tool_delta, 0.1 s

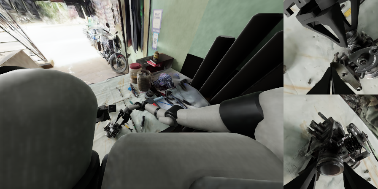R -168 560 250, -61 45 -65, -76 -55 33, 35. L -225 504 262, 29 95 14, 23 7 -97, 1. Base. Camera 617, 0 72 70, 100 -1 0

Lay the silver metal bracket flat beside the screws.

R500500500500500500491 L498499486500499500499 B500500500
